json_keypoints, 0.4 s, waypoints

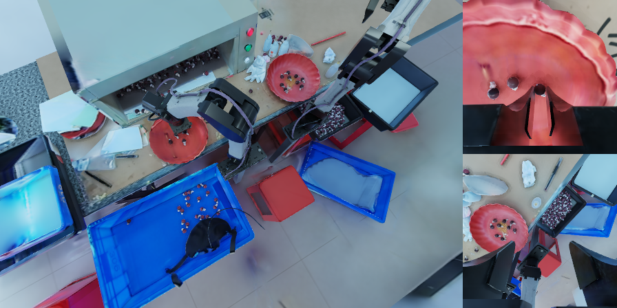R 127 -416 316, 28 -38 -88, -80 -60 0, 87. L 243 321 34, 30 -1 -95, -2 -100 1, 17. Camera -130 302 798, 22 -13 -97, -50 -86 0
{"right": {"points": [93.3, -371.0, 421.9, 169.7, -384.1, 315.8, 84.0, -448.2, 315.9]}, "left": {"points": [207.3, 323.1, 148.9, 242.6, 303.1, 34.5, 243.2, 339.7, 34.1]}}

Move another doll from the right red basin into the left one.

{"right": {"points": [93.2, -371.1, 421.9, 169.7, -384.3, 315.8, 83.9, -448.3, 316.0]}, "left": {"points": [208.9, 323.2, 149.4, 247.3, 312.2, 35.7, 247.7, 333.3, 35.8]}}
